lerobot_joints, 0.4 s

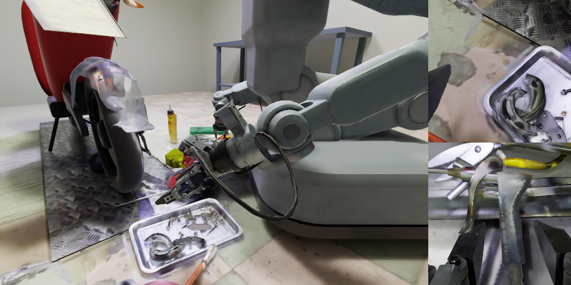R joints -96 72 41 102 83 9 69, 146 -507 77, -1 -51 -86, -100 9 -4, 42. L joints 119 -60 -48 -114 -25 6 15, 301 330 227, 79 -21 -57, -26 -97 0, 101. Camera 196 767 497, -1 -94 -33, -100 1 0
{"right_j1.pos": -96.1, "right_j2.pos": 71.9, "right_j3.pos": 40.7, "right_j4.pos": 101.9, "right_j5.pos": 82.7, "right_j6.pos": 9.5, "right_j7.pos": 69.4, "right_grip.pos": 41, "left_j1.pos": 118.8, "left_j2.pos": -60.2, "left_j3.pos": -47.8, "left_j4.pos": -114.5, "left_j5.pos": -25.1, "left_j6.pos": 6.4, "left_j7.pos": 14.6, "left_grip.pos": 100}

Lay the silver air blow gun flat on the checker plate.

{"right_j1.pos": -94.6, "right_j2.pos": 70.9, "right_j3.pos": 39.9, "right_j4.pos": 99.8, "right_j5.pos": 82.9, "right_j6.pos": 9.0, "right_j7.pos": 70.7, "right_grip.pos": 41, "left_j1.pos": 118.8, "left_j2.pos": -60.2, "left_j3.pos": -47.8, "left_j4.pos": -114.5, "left_j5.pos": -25.1, "left_j6.pos": 6.4, "left_j7.pos": 14.6, "left_grip.pos": 100}
